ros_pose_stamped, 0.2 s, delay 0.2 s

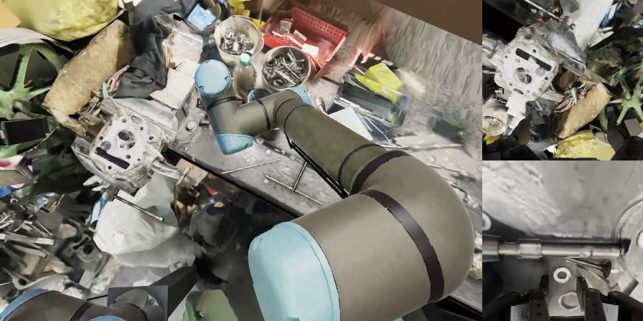R 592 32 28, 25 -3 -97, 9 100 -1, 35. L 372 336 426, 49 0 -87, -2 100 -1, 87. Camera 194 15 815, 28 -4 -96, -4 -100 3
right_pose: {position: {x: 0.5915, y: 0.0319, z: 0.0277}, orientation: {x: 0.044, y: 0.991, z: -0.008, w: 0.129}}
right_gripper: {position: 0.0349}
left_pose: {position: {x: 0.3718, y: 0.3361, z: 0.4261}, orientation: {x: -0.011, y: 0.967, z: -0.004, w: 0.255}}
left_gripper: {position: 0.0869}

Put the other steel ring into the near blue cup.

right_pose: {position: {x: 0.5929, y: 0.0313, z: 0.0142}, orientation: {x: 0.045, y: 0.991, z: -0.008, w: 0.128}}
right_gripper: {position: 0.0352}
left_gripper: {position: 0.0876}
